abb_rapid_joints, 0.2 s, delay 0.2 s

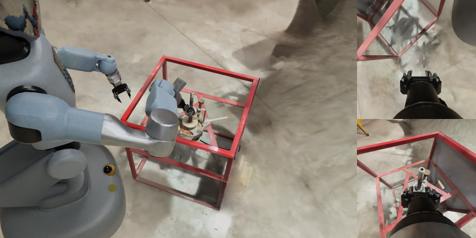R joints 17 70 -76 86 116 -16 49, 586 47 448, 54 21 -82, 36 -93 0, 50. L joints 69 -41 -17 -88 37 12 54, 329 436 251, 19 2 -98, -98 -9 -19, 57. Camera 187 -805 1469, 24 61 -76, 93 -37 0
T_ROB_R: MoveAbsJ [16.9,69.9,-75.9,86.4,115.7,-15.9,48.5], vmax, fine, tool0;
T_ROB_R: g_MoveTo 50.3;
T_ROB_L: MoveAbsJ [69.5,-41.0,-17.5,-87.6,37.3,11.9,53.8], vmax, fine, tool0;
T_ROB_L: g_MoveTo 57.3;

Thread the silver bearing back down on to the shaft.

T_ROB_R: MoveAbsJ [16.8,70.1,-75.8,86.4,115.9,-15.6,49.1], vmax, fine, tool0;
T_ROB_R: g_MoveTo 61.7;
T_ROB_L: g_MoveTo 57.6;
